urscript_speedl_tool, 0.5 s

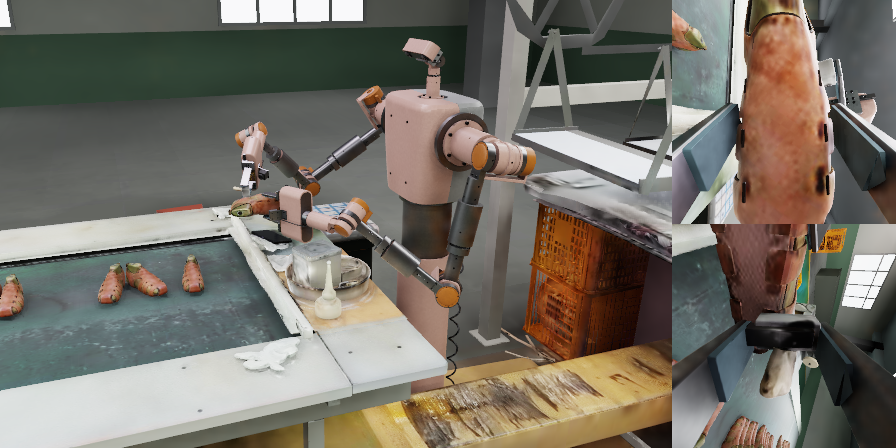R -264 551 1798, -7 42 -91, 2 -91 -42, 42. L -195 585 1754, -73 1 68, -2 -100 0, 60. Camera 827, 0 34 94, 100 0 0

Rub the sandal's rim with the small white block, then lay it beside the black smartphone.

speedl(in_tool([-0.009, -0.002, 0.002, 0.00, 0.00, 0.00]), a=5) # right
rq_move(255) # right
speedl(in_tool([0.000, 0.000, 0.000, 0.00, 0.00, 0.00]), a=5) # left
rq_move(191) # left
